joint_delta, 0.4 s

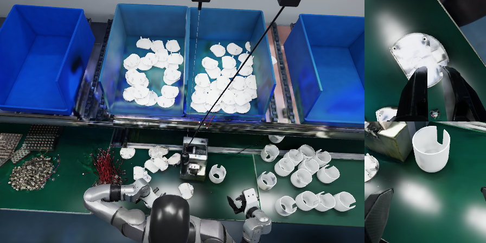R joints 14 -38 -65 -49 10 79 85, 171 -269 157, 73 35 -59, 39 -92 -6, 81. L joints -68 82 -69 -56 -10 36 -70, 141 117 69, -10 -13 -99, -76 65 0, 13. Camera -112 -16 1117, 56 1 -83, 6 -100 3

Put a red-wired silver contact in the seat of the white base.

L497500511508485488494499
